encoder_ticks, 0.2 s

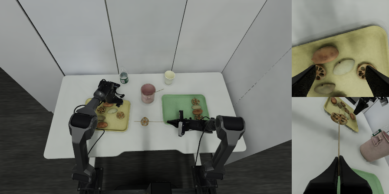R joints -5 114 -32 -81 -64 -27, 293 -135 67, 31 86 -40, 81 -2 59, 1. L joints -13 120 -91 4 60 6, 424 219 72, 9 2 -100, -35 -93 -6, 87. Camera -96 30 1034, 50 -2 -86, -2 -100 2
1986,3350,1683,1124,1321,1744,1,1896,3409,1014,2093,2734,2121,87

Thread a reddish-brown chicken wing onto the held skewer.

1986,3350,1683,1124,1321,1744,0,1933,3449,967,2072,2763,2042,89
